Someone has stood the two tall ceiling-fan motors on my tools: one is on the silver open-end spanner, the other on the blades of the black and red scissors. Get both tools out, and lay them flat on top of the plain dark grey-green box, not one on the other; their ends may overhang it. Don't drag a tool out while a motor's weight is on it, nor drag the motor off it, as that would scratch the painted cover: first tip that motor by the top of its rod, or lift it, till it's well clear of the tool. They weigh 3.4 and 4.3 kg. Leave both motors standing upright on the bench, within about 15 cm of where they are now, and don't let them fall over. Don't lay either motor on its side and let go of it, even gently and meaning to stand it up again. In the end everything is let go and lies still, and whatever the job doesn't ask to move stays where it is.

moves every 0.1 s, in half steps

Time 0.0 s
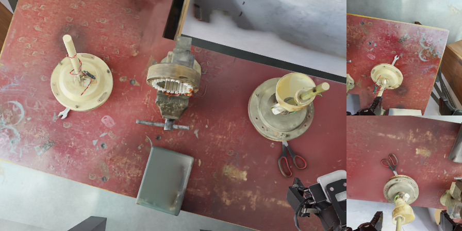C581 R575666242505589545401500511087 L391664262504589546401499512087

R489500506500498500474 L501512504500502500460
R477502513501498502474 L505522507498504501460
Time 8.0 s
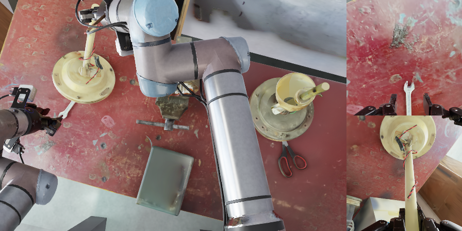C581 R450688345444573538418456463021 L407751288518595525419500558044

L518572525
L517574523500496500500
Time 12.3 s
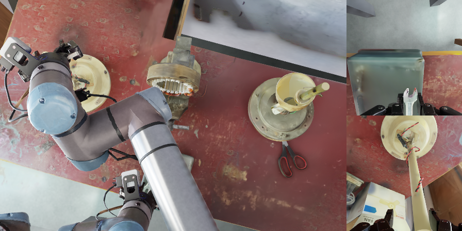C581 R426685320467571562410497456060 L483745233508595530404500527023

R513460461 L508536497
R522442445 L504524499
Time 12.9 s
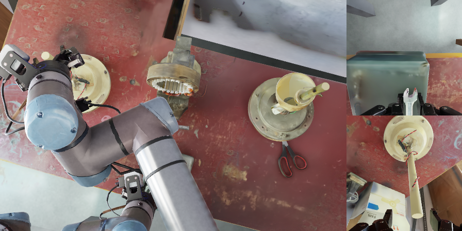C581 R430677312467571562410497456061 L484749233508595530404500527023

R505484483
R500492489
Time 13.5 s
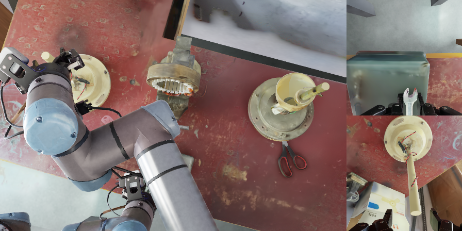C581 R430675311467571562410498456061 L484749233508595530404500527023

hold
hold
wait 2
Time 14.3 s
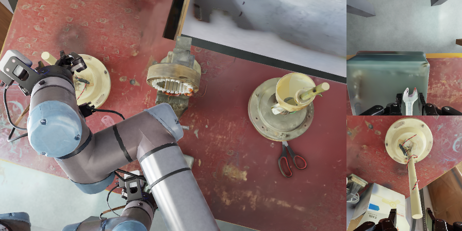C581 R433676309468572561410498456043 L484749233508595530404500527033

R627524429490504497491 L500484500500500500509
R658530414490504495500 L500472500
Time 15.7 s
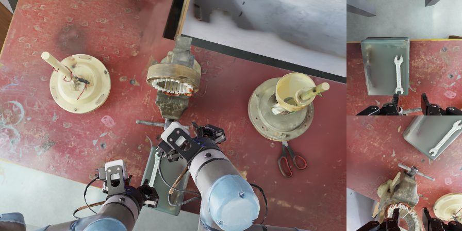C581 R512695270479585548407498464039 L479715240509595530404500529037

R710572429485508495500 L595392584510528492524
R710574433485508493500 L640408589512534491524
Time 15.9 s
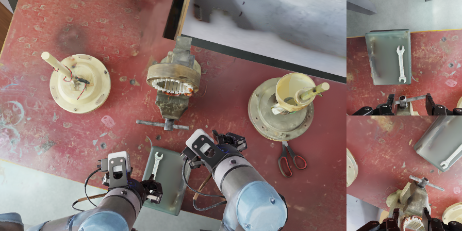C581 R525699266481587546406498466039 L483708245512594531406501534056

R712578439485508493500 L670418591514538491510
R711580443485506493500 L690426592516542490500
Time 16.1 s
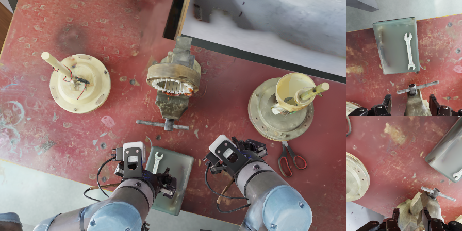C581 R535702263483588544406498467039 L490704249516593532408502540061

R713582447485506495500 L698430593516544490500
R714584449485506495500 L703434593515544488500
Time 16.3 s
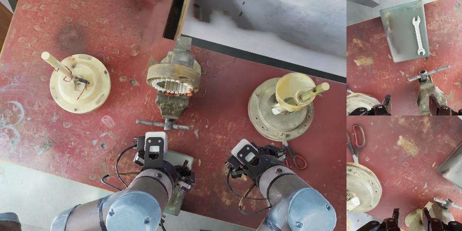C581 R548707260485590541405499468039 L502699254520592534412502548061

R714584449485508495500 L705434593515544488500
R714586449483508495500 L707436592515544488500
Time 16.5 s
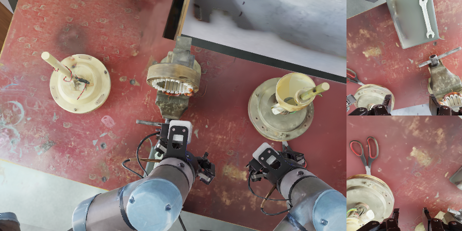C581 R564713257487592538405499470039 L517694261527590534418503558061

R709594455483508495500 L707436592517544487500
R705604461485508495500 L707436592517544487500
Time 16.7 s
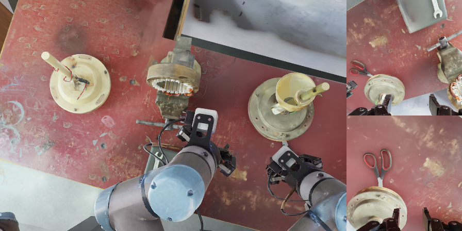C581 R576719254489593535404499471039 L529690267533588535424503565061

R676624486487506494500 L707436592517544489500
R646640510490504495500 L707436592516544490500
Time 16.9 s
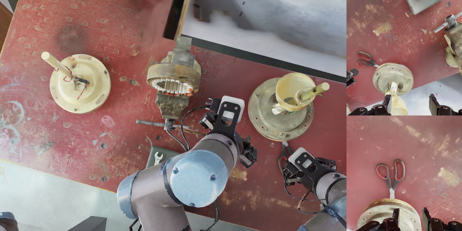C581 R588726253490594533404500473039 L542686272538586534431502572061

R596648535492504496500 L707436592516544490500
R555652550495502498500 L705436593515544488500
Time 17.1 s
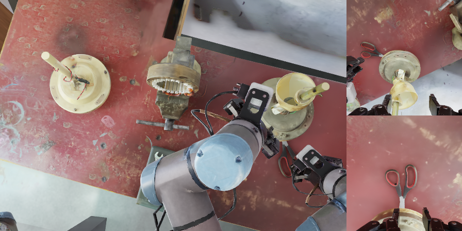C581 R595734254491595531404500473039 L555682278543584533437501578061

R525628550 L689442586516540490500
R504602545 L674448579514538491500
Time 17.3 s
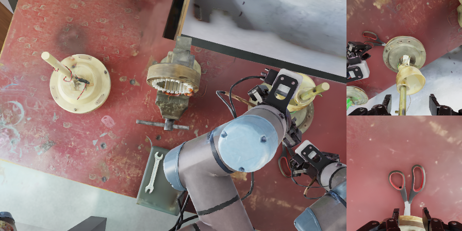C581 R597743258492595530404500474039 L567678283548582532445500583061

R498568530 L636460563510530492500
R497542520 L605470547509522495500
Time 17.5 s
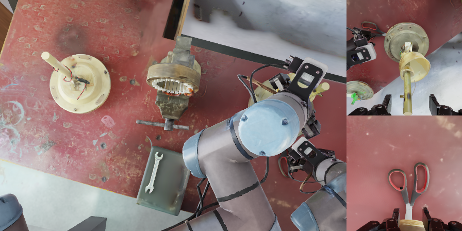C581 R597747259492595530404500474039 L574675286551580531449499586061

R498522511 L567484531505514496500
R500512504 L539492520504508499500
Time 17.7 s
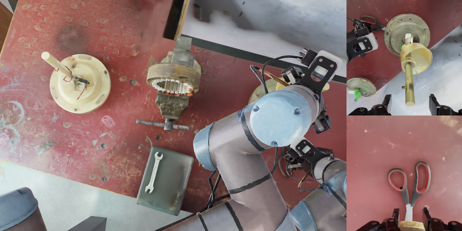C581 R596749261492595530404500474039 L580673289553579530453498589061

R499506503 L521498511
L511502507
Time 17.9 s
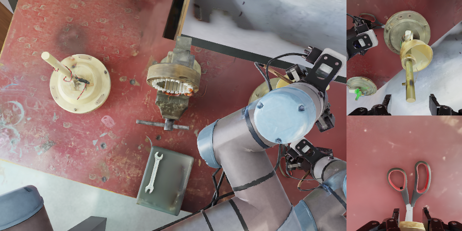C581 R596749261492595530404500474039 L582673289554579530454498589061

L504502505
L501504504
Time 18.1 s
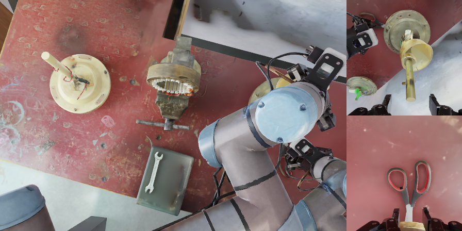C581 R596749261492595530404500474039 L582673290554579530455497589061

hold
hold
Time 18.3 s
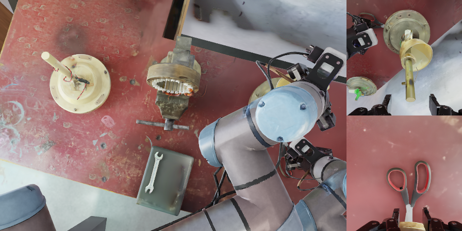C581 R596750261492595530404500474039 L582673290554579530455497589061

hold
hold
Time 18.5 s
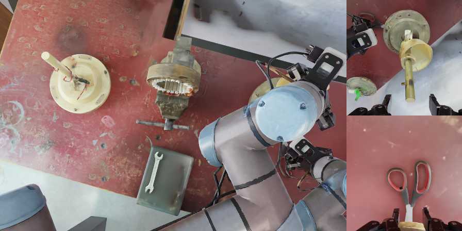C581 R596750261492595530404500474039 L582673290554579530455497589061

hold
hold
L507510502500500500482
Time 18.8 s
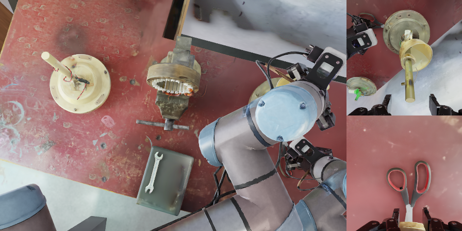C581 R596750261492595530404500474039 L582673290554579530455497589061

L513520506499500498482
L530542517497500499482
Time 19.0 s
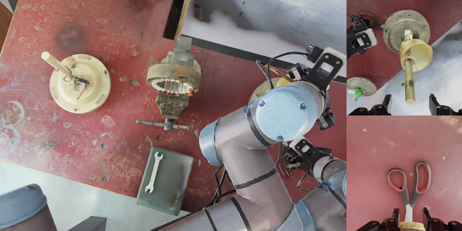C581 R596750261492595530404500474039 L583674290554579530455497589061

L543562525
L544562526
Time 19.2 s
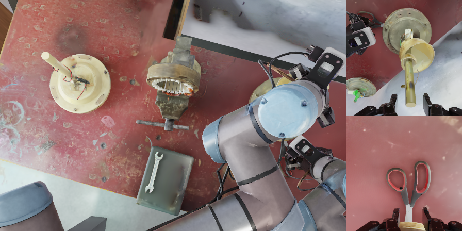C581 R596750261492595530404500474039 L585678292554579529455498589043

L541558525499498498500
L530542519
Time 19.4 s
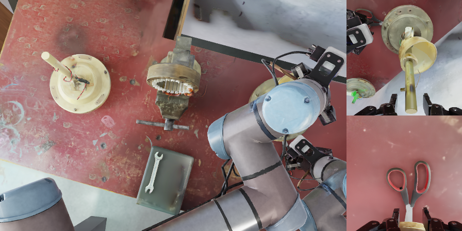C581 R596749261492595530404500474039 L588682293554579529455498589043

L522528513
L514516508500498500460
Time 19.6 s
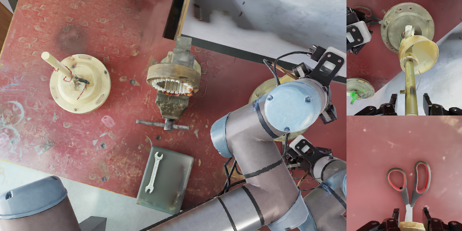C581 R596749261492595530404500474039 L589683294554579529454499589043

L508510505500498500460
L506504504500500500460
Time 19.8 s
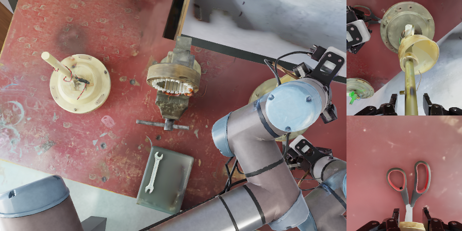C581 R596749261492595530404500474039 L590684294554579529454498589036

L503502501
L503502501500500500471
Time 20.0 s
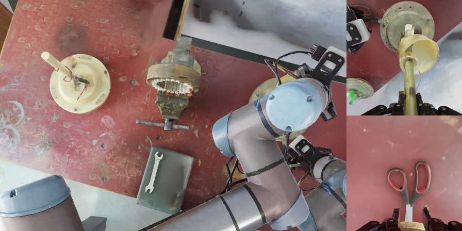C581 R596749261492595530404500474039 L590685295554579529454498589020

L500500500500500500480
L500500500500500500480
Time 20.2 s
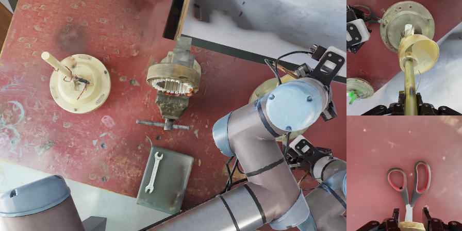C581 R596749261492595530404500474039 L590685295554579529454499589020

L496500508497500499480
L491500516494500496490
L479500535486500492490
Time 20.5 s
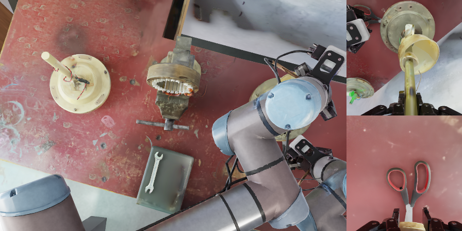C581 R596749261492595530404500474039 L590685295555579528454500589020

L467498555481500488490
L454500577475500484490
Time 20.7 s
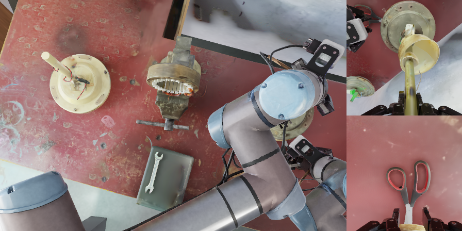C581 R596749261492595530404500474039 L588684298556579525455504589020

L444502591470498481490
L437504602465498479490
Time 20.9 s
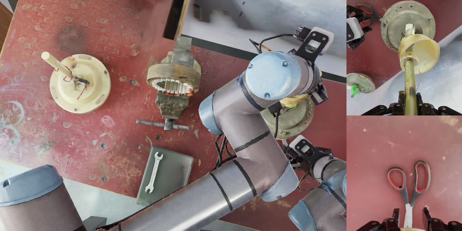C581 R596749261492595530404500474039 L585684303560578521455511589020

L433506608463498480490
L436508603465498479490
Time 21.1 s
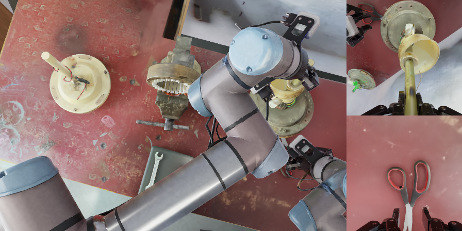C581 R596749261492595530404500474039 L581684309563576515455520587020

L438510598465500481490
L449510581472500483490
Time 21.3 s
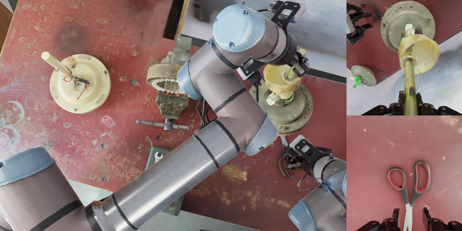C581 R596749261492595530404500474039 L579685314565575511456526586020

L458508565478500487490
L471504543486500490490
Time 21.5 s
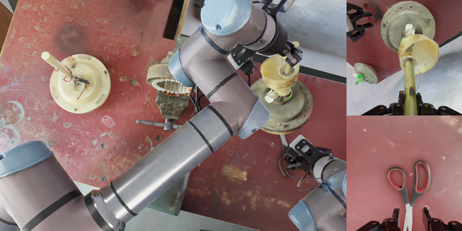C581 R596749261492595530404500474039 L575686319568573505457534584020

L481502528492498495490
L489500517
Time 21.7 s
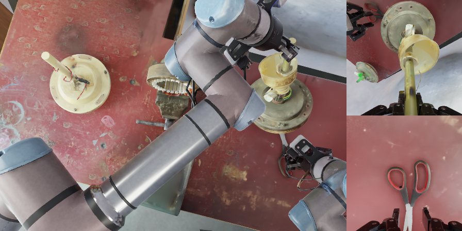C581 R596749261492595530404500474039 L574686321569572504458536583020

L493498509
L496498506
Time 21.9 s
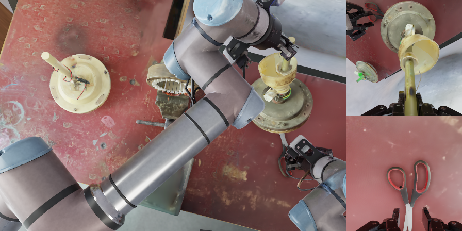C581 R596749261492595530404500474039 L574686321569572503458537583020

L497498503
L497498503
L497498503
R498508507 L497498503
R497516514 L497498503
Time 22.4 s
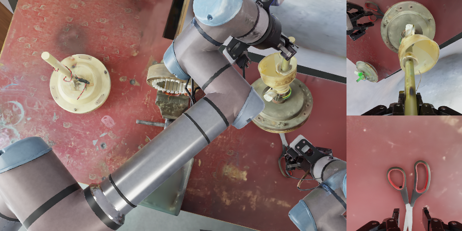C581 R596750261492595530404500474039 L574686321569572503458537583020

R491538533500502500500 L497498503
R486556550 L497498503
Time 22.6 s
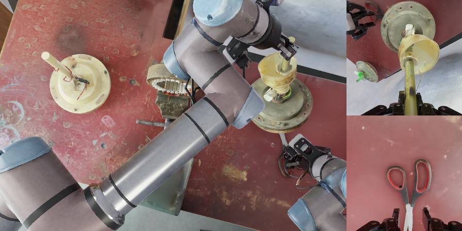C581 R596752262492595530403500474039 L574686321569572503458537583020

R485564552 L497498503
R486568550500502500500 L497498503
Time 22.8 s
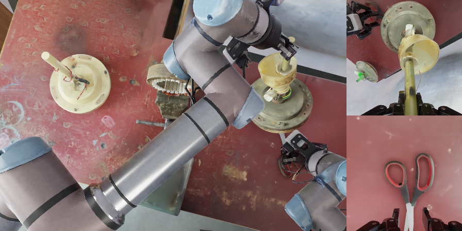C581 R595754265492595530403500474039 L574686321569572503458537583020

R489562538 L497498503
R493556526 L497498503
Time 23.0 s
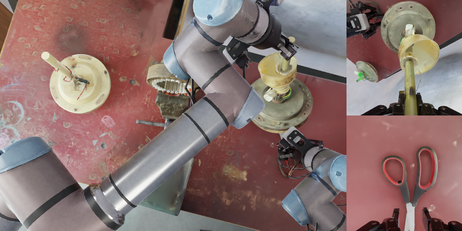C581 R594759268492595530403500475039 L574686321569572503458537583020

R495540517 L497498503
R497528510 L497498503
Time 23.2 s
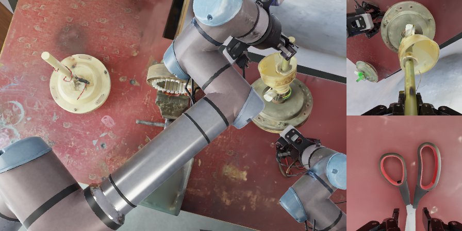C581 R594762269492595530403500475039 L574686321569572503458537583020

R498518505 L497498503
R497510503 L497498503
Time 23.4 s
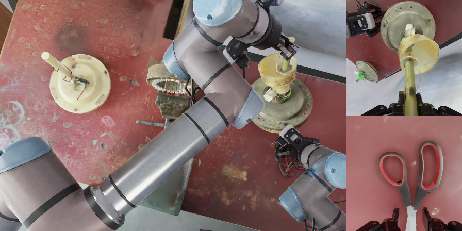C581 R594763270492595530403500475039 L574686321569572503458537583020

R496506501500500500461 L497498503
R496504501500500500461 L497498503
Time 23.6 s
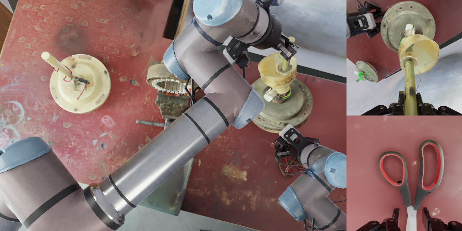C581 R594764270492595530403500475039 L574686321569572503458537583020

R498502501500500500461 L497498503
R498502501 L497498503
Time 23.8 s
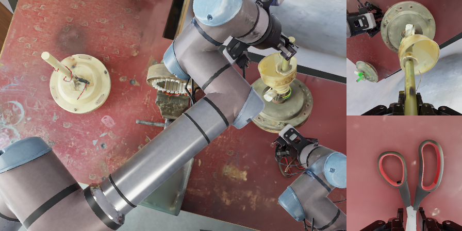C581 R594764270492595530403500475026 L574686321569572503458537583020

R498502501500500500474 L497498503
R497502499498500501483 L497498503
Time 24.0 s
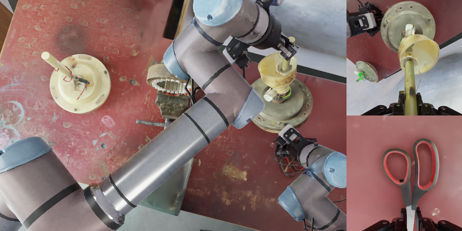C581 R594764270493595530403500475016 L574686321569572503458537583020

R499500498498500501484 L497498503
R499500498498500501484 L497498503
L497498503
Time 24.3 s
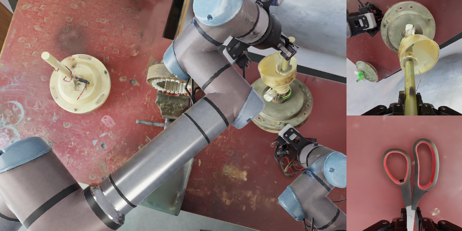C581 R594764270493595530403500475016 L574686321569572503458537583020

L497498503
L497498503
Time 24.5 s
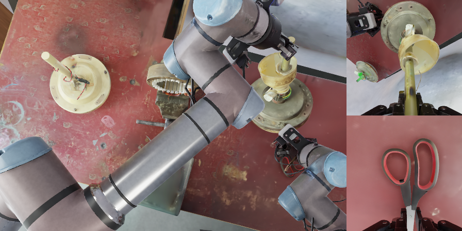C581 R594764270493595530403500475016 L574686321569572503458537583020

L497498503
R504496488 L497498503
R508494476 L497498503
R517486449 L497498503
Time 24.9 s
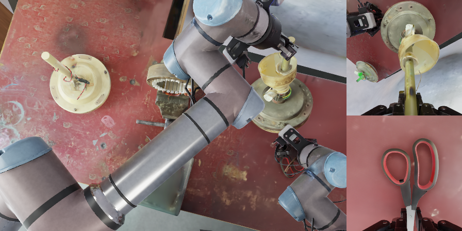C581 R594764269492595530403500475016 L574686321569572503458537583020

R526478426 L497498503
R538466396 L497498503
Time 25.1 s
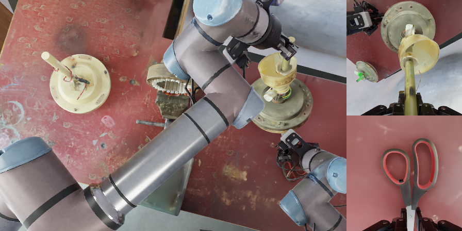C581 R595763265492595529403500475016 L574686321569572503458537583020

R547460372 L497498503
R535458374502502499490 L497498503
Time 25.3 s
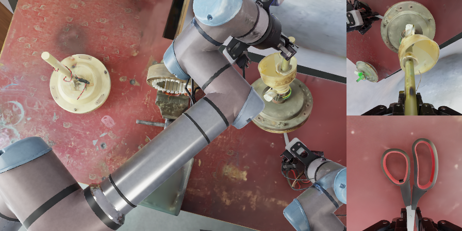C581 R598761257492595529403500475016 L574686321569572503458537583020

R520458382502504499490 L497498503
R500462408502506499490 L499498498503500501490
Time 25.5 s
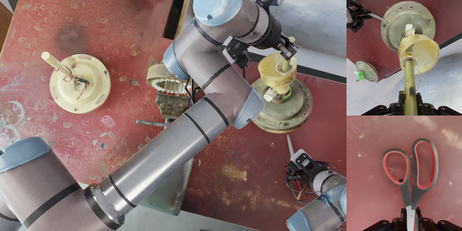C581 R600759252492595529403500475016 L574686321569572503458537583020

R485466431502508499490 L502498493
R472470453500508500490 L509496478510500503490
